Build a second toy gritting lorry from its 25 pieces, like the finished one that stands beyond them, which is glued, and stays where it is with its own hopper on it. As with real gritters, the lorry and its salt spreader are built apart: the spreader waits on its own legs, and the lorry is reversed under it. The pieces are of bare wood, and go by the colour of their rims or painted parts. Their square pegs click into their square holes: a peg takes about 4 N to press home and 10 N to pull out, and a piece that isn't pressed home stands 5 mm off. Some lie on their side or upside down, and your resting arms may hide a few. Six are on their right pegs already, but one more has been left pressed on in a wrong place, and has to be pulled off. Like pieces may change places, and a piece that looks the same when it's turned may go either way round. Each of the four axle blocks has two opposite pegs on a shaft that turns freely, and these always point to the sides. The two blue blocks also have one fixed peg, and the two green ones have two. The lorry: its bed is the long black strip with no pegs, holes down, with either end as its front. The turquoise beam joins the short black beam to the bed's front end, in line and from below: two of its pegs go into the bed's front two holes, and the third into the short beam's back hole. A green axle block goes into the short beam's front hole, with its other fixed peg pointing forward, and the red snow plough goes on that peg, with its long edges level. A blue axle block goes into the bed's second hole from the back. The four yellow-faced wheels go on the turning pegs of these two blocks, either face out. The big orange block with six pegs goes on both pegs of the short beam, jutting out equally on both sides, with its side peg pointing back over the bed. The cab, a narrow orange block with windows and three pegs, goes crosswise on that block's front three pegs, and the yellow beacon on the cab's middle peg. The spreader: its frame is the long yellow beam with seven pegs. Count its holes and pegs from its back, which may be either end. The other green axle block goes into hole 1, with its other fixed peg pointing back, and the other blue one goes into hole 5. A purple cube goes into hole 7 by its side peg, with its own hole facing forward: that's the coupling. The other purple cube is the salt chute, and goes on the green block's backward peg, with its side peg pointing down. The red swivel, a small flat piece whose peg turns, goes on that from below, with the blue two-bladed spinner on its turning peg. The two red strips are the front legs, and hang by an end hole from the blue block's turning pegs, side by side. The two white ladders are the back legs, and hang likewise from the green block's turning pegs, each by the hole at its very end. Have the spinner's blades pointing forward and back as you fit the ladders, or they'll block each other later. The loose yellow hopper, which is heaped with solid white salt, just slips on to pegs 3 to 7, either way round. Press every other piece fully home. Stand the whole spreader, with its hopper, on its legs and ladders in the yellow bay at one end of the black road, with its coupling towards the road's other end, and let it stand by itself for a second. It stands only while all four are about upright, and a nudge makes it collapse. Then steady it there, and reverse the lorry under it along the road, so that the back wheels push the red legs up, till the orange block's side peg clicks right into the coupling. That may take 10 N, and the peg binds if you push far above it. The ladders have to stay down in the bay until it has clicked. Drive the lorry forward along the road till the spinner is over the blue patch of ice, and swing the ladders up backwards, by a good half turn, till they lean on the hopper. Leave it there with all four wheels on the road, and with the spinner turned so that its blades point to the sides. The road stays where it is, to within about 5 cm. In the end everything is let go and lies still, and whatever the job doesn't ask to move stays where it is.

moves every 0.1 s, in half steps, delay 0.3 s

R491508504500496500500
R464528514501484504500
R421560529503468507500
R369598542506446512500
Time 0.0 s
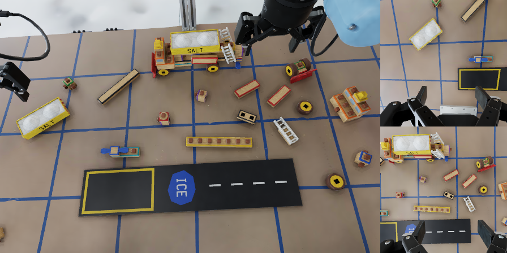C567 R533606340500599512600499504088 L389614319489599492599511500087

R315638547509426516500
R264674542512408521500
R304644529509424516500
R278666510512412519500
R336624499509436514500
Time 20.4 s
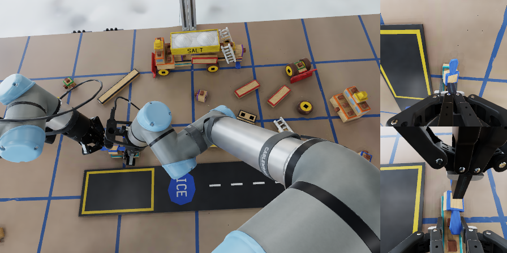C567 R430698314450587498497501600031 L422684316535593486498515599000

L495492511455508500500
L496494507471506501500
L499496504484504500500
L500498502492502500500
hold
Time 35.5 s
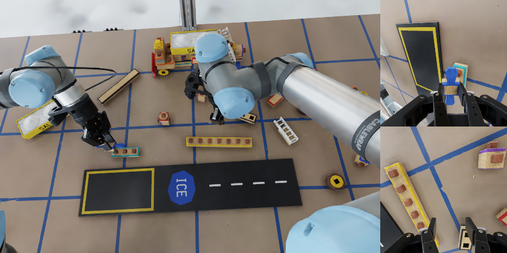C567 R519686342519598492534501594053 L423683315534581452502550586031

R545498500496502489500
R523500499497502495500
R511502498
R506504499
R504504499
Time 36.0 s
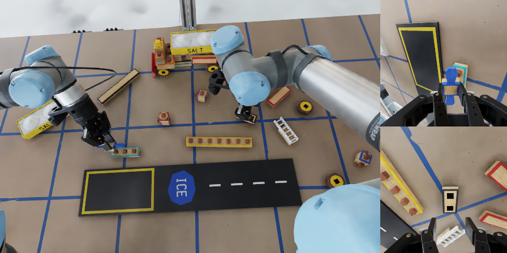C567 R540684343535593485539500592053 L423683315534581452502550586031

hold
hold
hold
hold
hold
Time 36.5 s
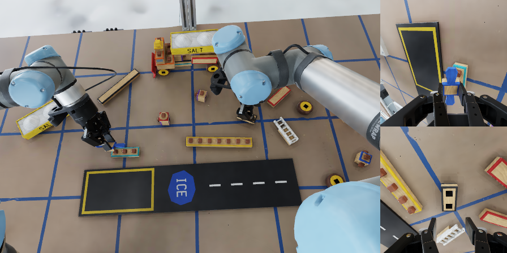C567 R541685343536592484539500592053 L423683315534581452502550586031

hold
L508502510504500501490
L533504536514500503490
L569504574531500507490
L614498611548498507490
L655484637564498507490
L690464647573498503490
L706446640575498497490
L698436620568500491490
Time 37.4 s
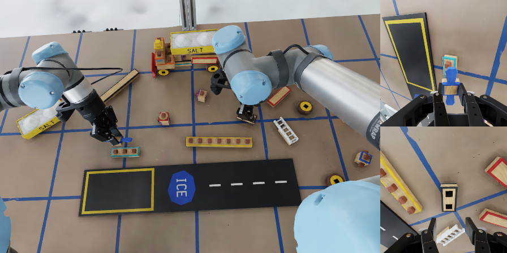C567 R541685343535592484539500592053 L430684322532586461501541591031

L663440587554500490490
L613454555537500492490
L569468530522500495490
L536480514511500496490
L517488508507500497490
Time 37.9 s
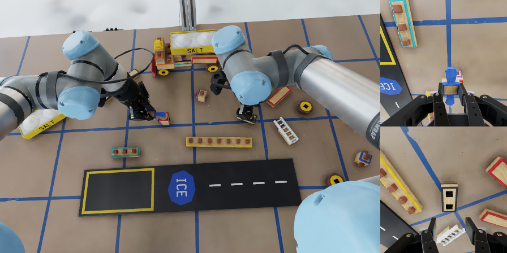C567 R541685343535592484539501592053 L455679340532594491501510600031

L507492504
L503494503
L502496500
hold
hold
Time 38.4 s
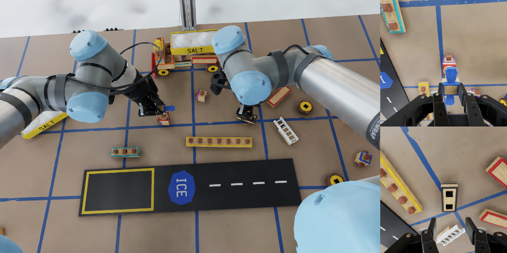C567 R541685343535592484539501592053 L464675344535594499501500600031

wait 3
L500516500
L500544500
L500558500
L500554498
L500540498
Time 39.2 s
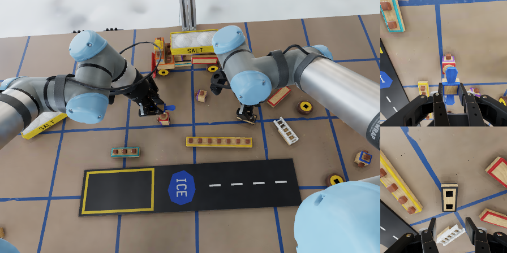C567 R541685343535592484539501592053 L464675344535594500501499600031

L500524498
L500514500
L500510500
L500506500
hold
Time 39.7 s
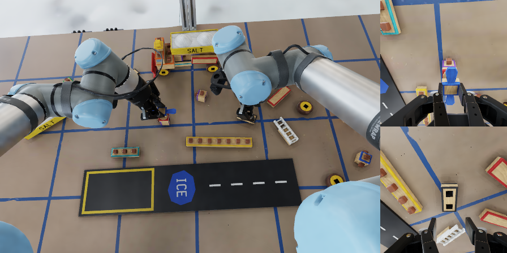C567 R541685343535592484539501592053 L464681344535594500501499600031

hold
hold
hold
hold
L500500500
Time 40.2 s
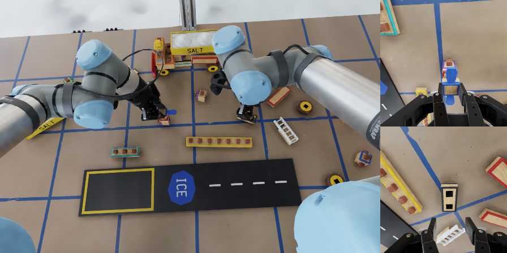C567 R541685343535592484539501592053 L464682344535594500501500600031

hold
L500502500500500502490
L500504500
L500506500
L500508500
L500508500
L500508502
L500508502
L500508500
L500508500
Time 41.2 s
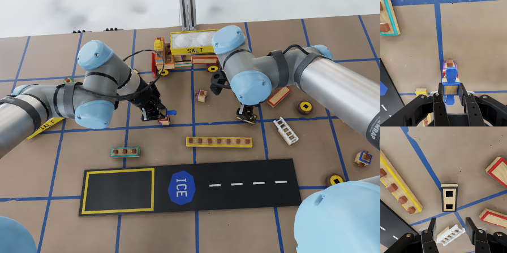C567 R541685343535592484539501592053 L464683344534594500501500600031

L500508500
L500508500
L500506500
L500504500
hold
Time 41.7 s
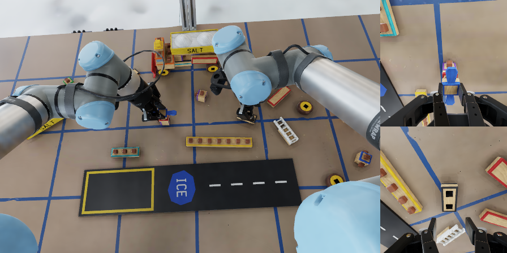C567 R541685343535592484539501592053 L464684344534594500501500600031

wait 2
L500504500
L500506500
L500506500
L500508500
L500508500
L500508500
L500508500
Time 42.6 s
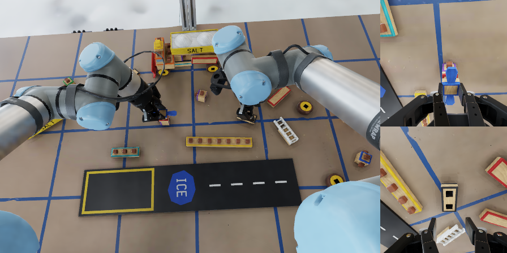C567 R541685343535592484539501592053 L464685344534594500501500600031

L500508500
L500506500
L502504500
L500504498
L500504498
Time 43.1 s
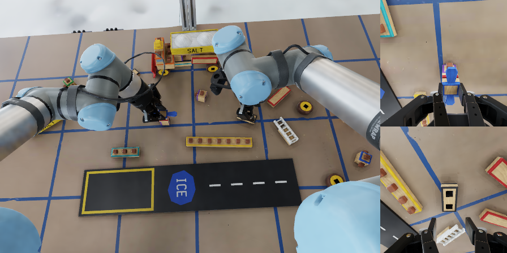C567 R541685343535592484539500592053 L464686344534594500501500600031

L500504498
L500504498
L500504498
L500504498
L500504498
L500504498
L500504498
L500504498
L500504498
L500504498
L500504498
L499504498
R500502500 L499504498
R500504500 L499504498
R500512500 L500504498
R500520498 L500504498
R500526498 L500504498
R501532496 L499504498
R501532496 L499504498
R501526496 L499504498
R501524496 L500504498
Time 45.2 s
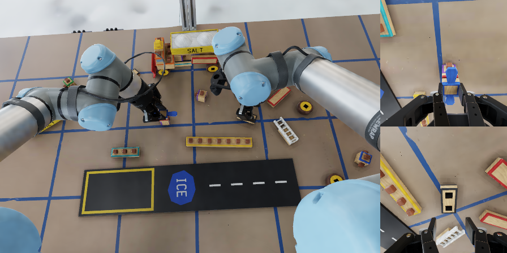C567 R541686343535592485539500592053 L464686344534594500501499600031

R501522496 L500504498
R501522496 L500504498
R503522497 L499504498
R503518497 L499504498
R503518497 L499504498
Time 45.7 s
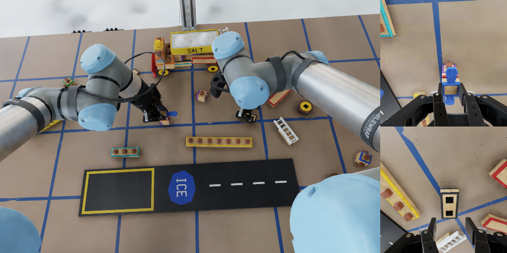C567 R541689343535592485539500592053 L464686344534594500501499600031

R501516496 L500504498
R501516496 L500504498
R500516498 L500504498
R500514498 L499504498
R500514498 L499504498
